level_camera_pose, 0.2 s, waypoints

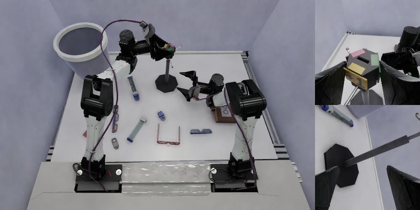R 120 741 562, -97 1 22, 11 -86 50, 85. L 51 571 630, 98 -11 17, 17 2 -98, 54. Camera 851, 0 87 49, 100 0 0
R530685391403501522511414550085 L513643408598489517517502402054

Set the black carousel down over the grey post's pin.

R530685391403501522511414550086 L513645408598490517517500401013
